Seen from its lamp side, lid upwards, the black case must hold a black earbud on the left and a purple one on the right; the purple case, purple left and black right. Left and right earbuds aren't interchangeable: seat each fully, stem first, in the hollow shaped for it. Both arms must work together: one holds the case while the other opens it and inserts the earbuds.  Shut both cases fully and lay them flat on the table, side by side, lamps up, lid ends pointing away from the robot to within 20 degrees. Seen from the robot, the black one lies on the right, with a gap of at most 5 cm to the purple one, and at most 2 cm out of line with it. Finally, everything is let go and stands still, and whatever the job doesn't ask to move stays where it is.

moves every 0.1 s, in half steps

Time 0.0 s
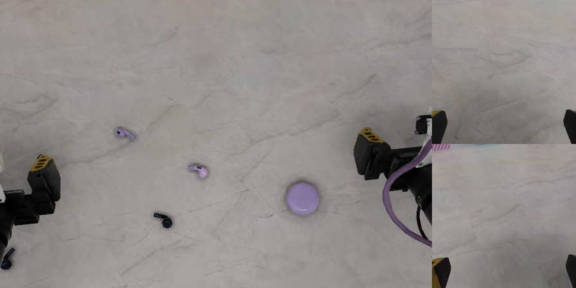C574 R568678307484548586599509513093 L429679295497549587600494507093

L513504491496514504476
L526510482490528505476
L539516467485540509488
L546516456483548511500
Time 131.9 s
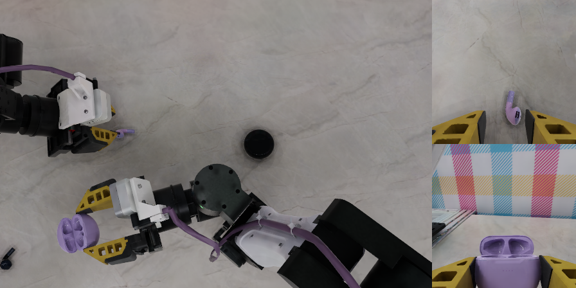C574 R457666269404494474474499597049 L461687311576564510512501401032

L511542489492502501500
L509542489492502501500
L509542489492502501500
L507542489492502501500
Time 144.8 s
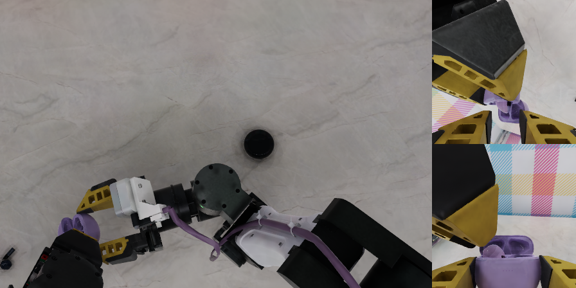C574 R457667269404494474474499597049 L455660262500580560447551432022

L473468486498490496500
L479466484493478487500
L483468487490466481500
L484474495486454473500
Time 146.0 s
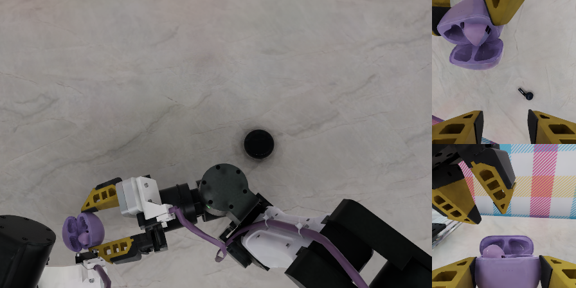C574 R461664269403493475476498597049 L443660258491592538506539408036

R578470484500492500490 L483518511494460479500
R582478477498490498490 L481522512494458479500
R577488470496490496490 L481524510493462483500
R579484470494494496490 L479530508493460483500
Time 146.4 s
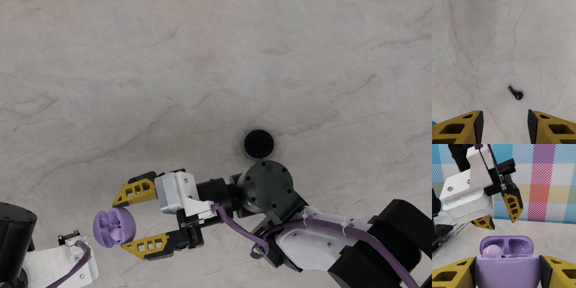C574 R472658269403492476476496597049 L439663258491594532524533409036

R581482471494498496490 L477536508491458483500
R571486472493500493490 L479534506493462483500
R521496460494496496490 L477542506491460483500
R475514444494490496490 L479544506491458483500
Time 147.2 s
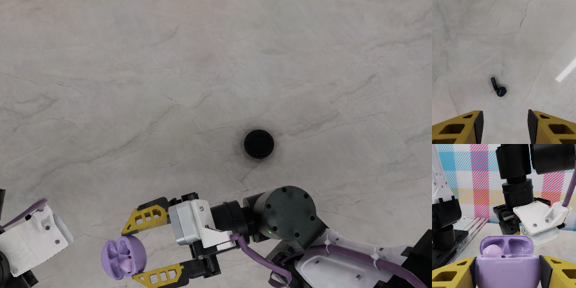C574 R475651260404491473473495596049 L432672258492598517560518422036

R500534502493502491490 L473552508489444483500
R500534502493502491490 L477552506489444483500
R500534500493502491490 L479548506489446485500
R500534500493500491490 L487538507493458487500
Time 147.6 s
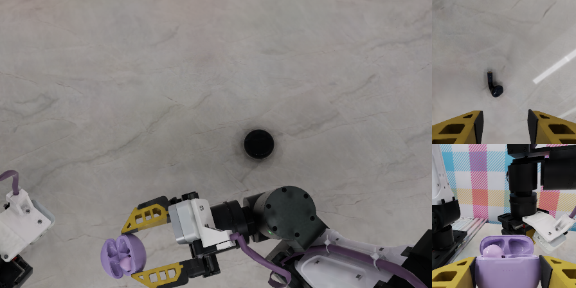C574 R475652260404491474474495596049 L428679258495600508578509438036

R500534500493500491490 L489532507493460489500
R500530498493500491490 L491526507495464490500
R500518498495500494490 L489526509495464492500
R502510498 L491520511497468492500
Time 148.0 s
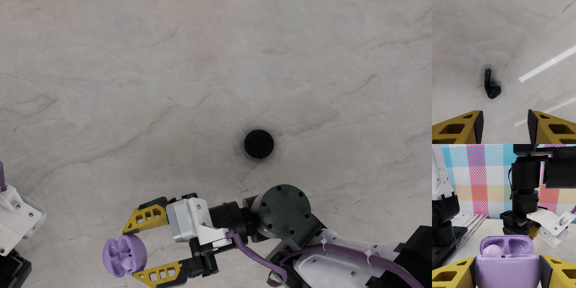C574 R475655260404493474474499597049 L427683257498600501586503450036

R502506498 L493518515498470494500
R502502496 L495516518498472494500
L494516520500472494500
L494512522502474494500
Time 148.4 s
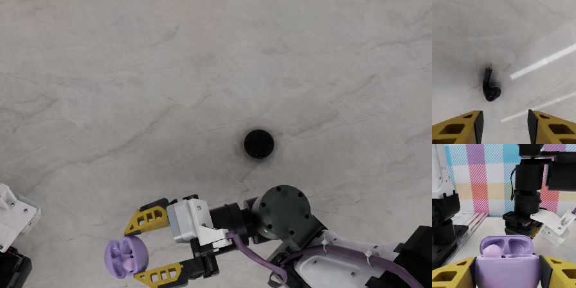C574 R475656260404494474474500597049 L426685256500600497591499459036

L494508522504480496500
L496504522504486496500
L498502520504490498500
L498502520504492498500
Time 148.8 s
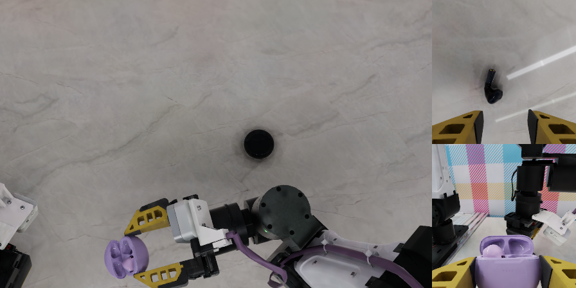C574 R475656260404494474474500597049 L426686257500600497593499463036

L499502518504492498500
L499502518504492498500
L499502514504494498500
L497500510504496498500
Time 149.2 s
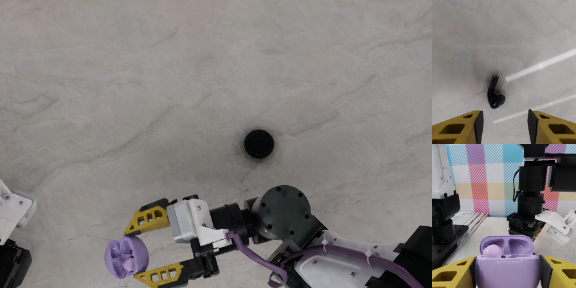C574 R475656260404494474474500597049 L426686258501600498594499465036

L500500506
hold
hold
hold
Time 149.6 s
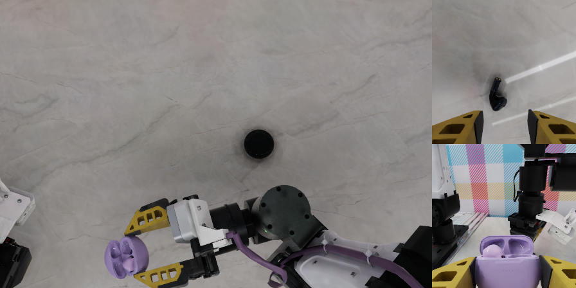C574 R475656260404494474474500597049 L426686259501600499594498466036

hold
L496510500500500500493
L492520499500498500493
L490524497
L491526493
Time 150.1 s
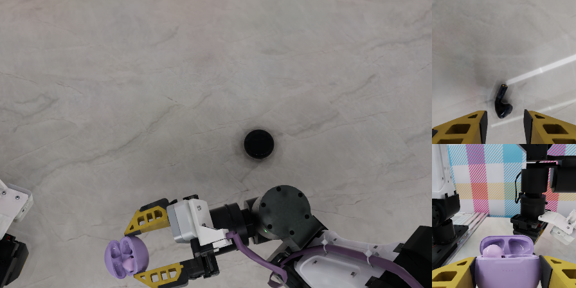C574 R475656260404494474474500597049 L425687261501600501594499467029

L493526487
L496528480
L496530476
L498532474494502500500
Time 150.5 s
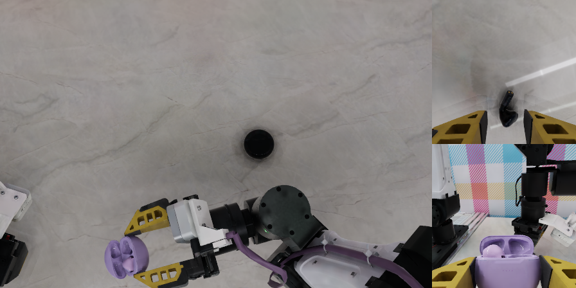C574 R475656260404494474474500597049 L424690261501600502595499469029

L498526476494502500500
L500522478494504500500
L500516480494504500500
L500514478494504500500
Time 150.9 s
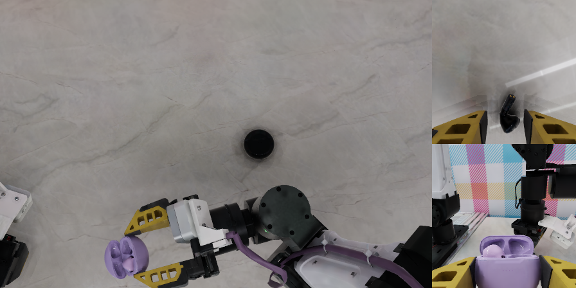C574 R475656260404494474474500597049 L424691261501600502595499469029

L500514478494504500500
L500514478494504500500
L502510480494504500500
L501506488
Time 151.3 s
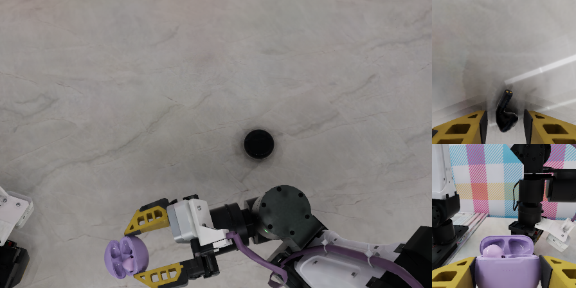C574 R475656260404494474474500597049 L424692258502600500595498468029

L500502494
hold
hold
hold
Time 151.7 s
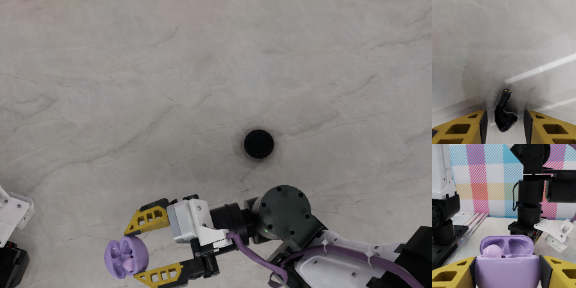C574 R475656260404494474474500597049 L424693258502600499595498467029

L500500498500500500491
L500500498500500500491
L502500498500500500483
L502500498500500500486
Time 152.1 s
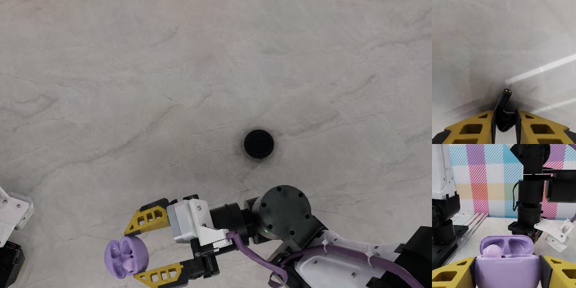C574 R475656260404494474474500597049 L424693258501600500595499467016

L502500498500500500488
L502500498500500500493
L502500498500500500493
L503488488496504500493
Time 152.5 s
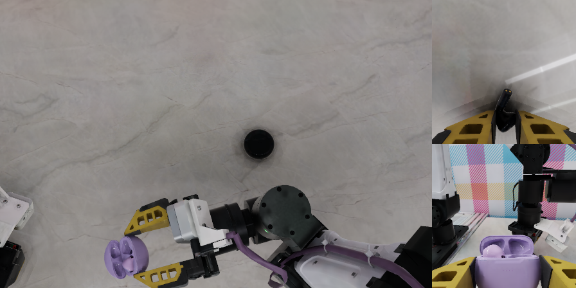C574 R475656260404494474474500597049 L424693258501600500595499467015

L502478480490508499490
L522454498492522499490
L541432519494536500490
L558432551502540500490
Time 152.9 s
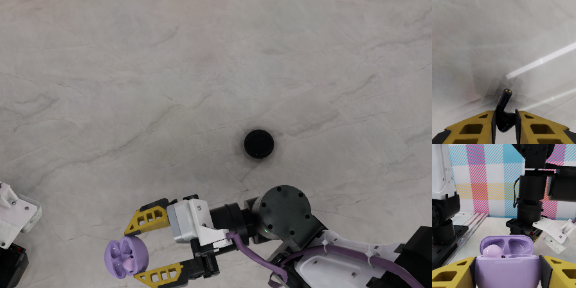C574 R475656260404494474474500597049 L427688259502600496591497458015

L563444567506538500490
L563466561502534500490
L543484538498524502490
L543492542500524502490
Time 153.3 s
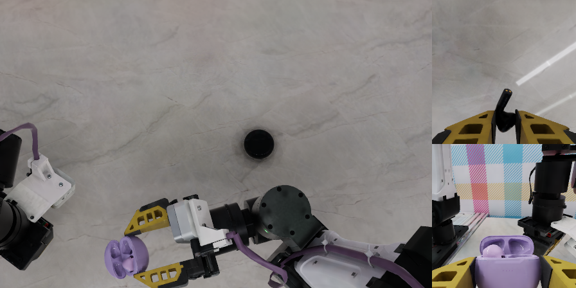C574 R475656260404494474474500597049 L435684267502600499583498444015

L546496546502526500490
L555498559504530500490
L546496554504526500490
L536502545504522500490
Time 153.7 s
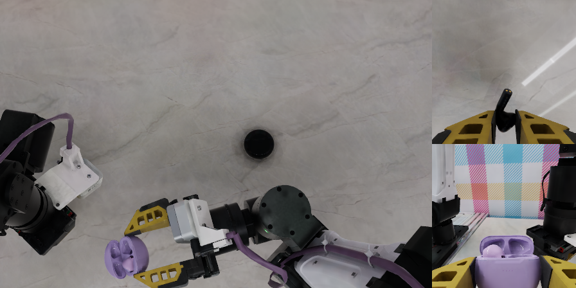C574 R475656260404494474474500597049 L442686273501600498574497433015

L529508539504520500490
L527514534504520500490
L525512536506518500490
L523506540508516499490
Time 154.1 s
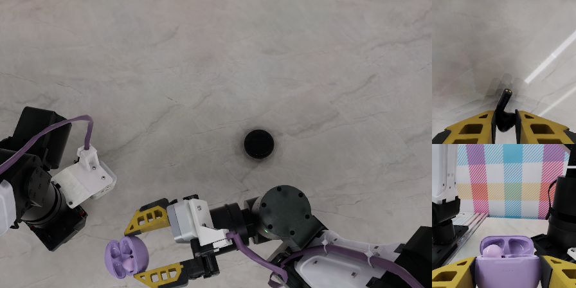C574 R475656260404494474474500597049 L445690273501600495568496427015

L519498540510512499490
L515498533510508499490
L514502529508506501490
L512508525506504500490
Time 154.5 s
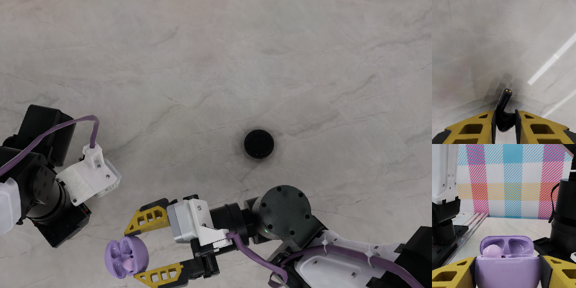C574 R475656260404494474474500597049 L446691275501600496566496425015

L510512521504504500490
L508508521506504500490
L506502519506504500490
L507500517
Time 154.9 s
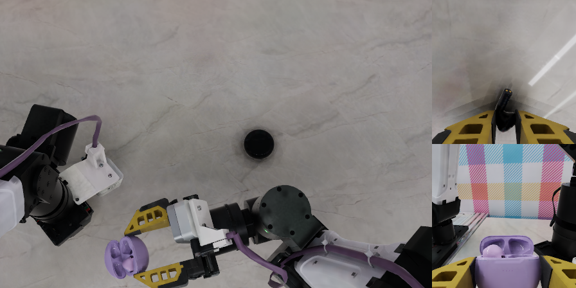C574 R475656260404494474474500597049 L446692276501600497566497425015

L507500515
L507500513
L505500512
L505500512
L503500510
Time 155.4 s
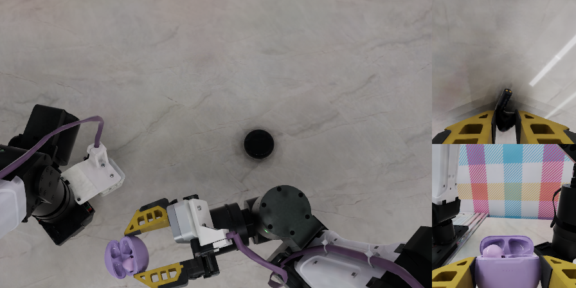C574 R475656260404494474474500597049 L446692276501600497565497424015

L503498510
L501498510
L499498508
L498498506
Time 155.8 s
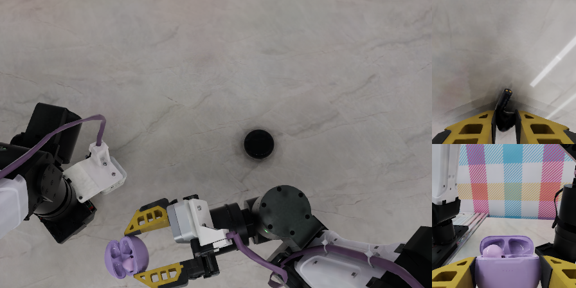C574 R475656260404494474474500597049 L447692277501600498565497424015

L498498504
L498498504
hold
hold
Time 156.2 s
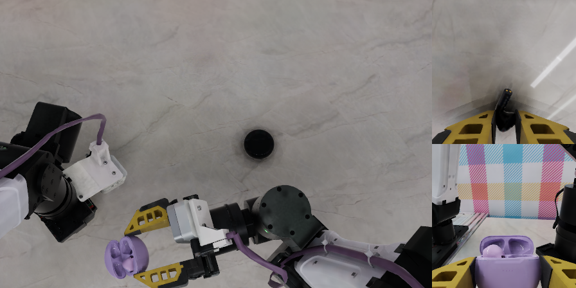C574 R475656260404494474474500597049 L447692277502600498565498424015

hold
hold
L498498500500498500517
L498500500500498500517
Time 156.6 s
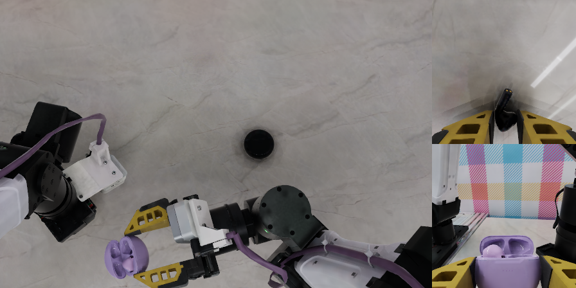C574 R475656260404494474474500597049 L447692277501600498565498424025

L500498498500498500513
L500498498
L498500500
L498500498
L500494498
L500490500
L500482498
L500476498
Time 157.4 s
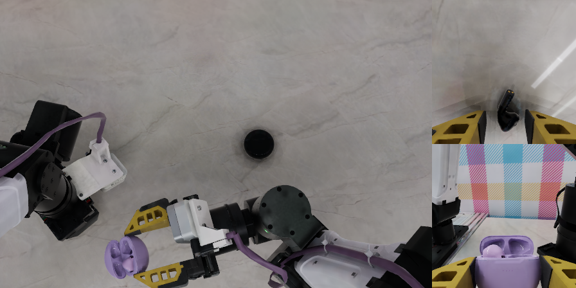C574 R475656260404494474474500597049 L447692278502600499565498424031

L502470498500502498500
L506466498500502496500
L513466507509506485500
L521466516518510475500
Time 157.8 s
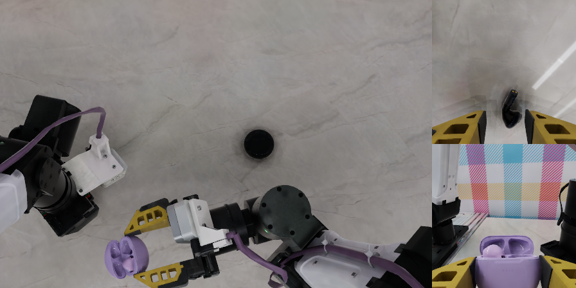C574 R475656260404494474474500597049 L448690280503600501564499423031

L523466514527514464500
L521468512532514456500
L516472505534514453505
L517472507536516451505
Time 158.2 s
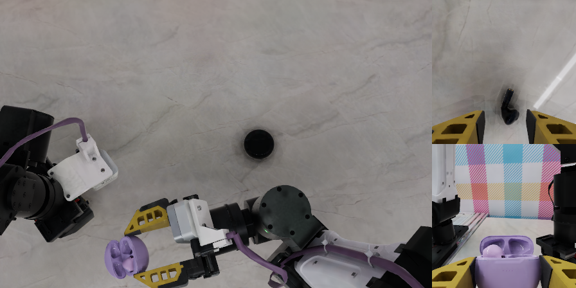C574 R475656260404494474474500597049 L448688280519597511561497421034

L517472507538518449500
L519468510540518447500
L517466511542518447500
L519464510544518447500
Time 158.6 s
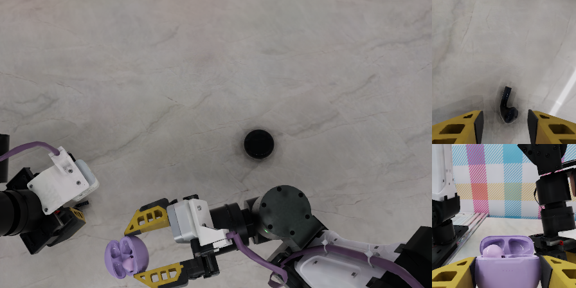C574 R475656260404494474474500597049 L447688279540589523558495418036

R492512527500498500490 L517466507544518451500
R482524553498496500490 L516466505542516455500
R474534574496494498490 L514466505540516457500
R471548584494494496490 L510470503537514459500
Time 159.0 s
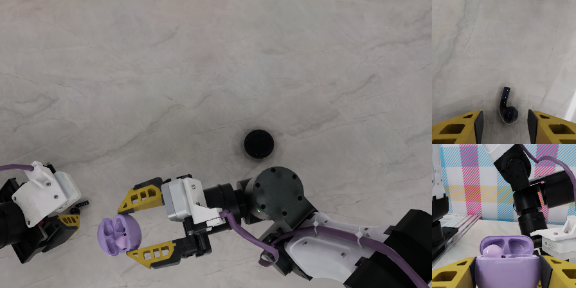C574 R473655267403492475476496597049 L446688278554578531555495417036

R474554578491492493490 L508474499536512459500
R472554568491492493490 L508478495533512461500
R480552547489492491490 L510482495527512468500
R483554539487492489490 L513486493522512472500
